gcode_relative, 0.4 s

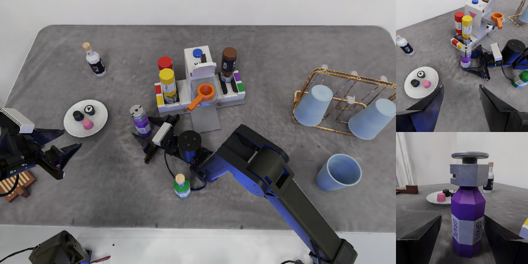R 366 184 41, 49 87 -1, 87 -49 0, 60. L 234 293 225, 65 -45 -61, -56 -83 1, 54. Camera -1 -3 726, 46 2 -89, 2 -100 -1

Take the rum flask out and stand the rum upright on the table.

T1 G91 G1 X-17.5 Y-34.7 Z16.5 A-3.3 B2.9 C-0.7 S60.4
T2 G91 G1 X0.0 Y0.0 Z0.0 A0.0 B0.0 C0.0 S54.0
